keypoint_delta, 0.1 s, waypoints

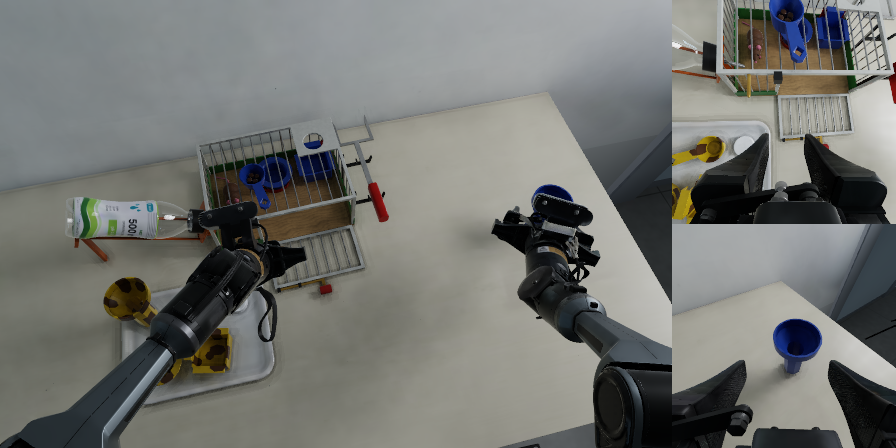R 357 729 393, 32 52 79, 93 -1 -37, 90. L -123 716 318, 2 86 50, 98 -13 17, 40. Camera 864, 0 88 47, 100 0 0

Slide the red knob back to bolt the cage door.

R508498503499495505507496499 L521517501502501499493501497
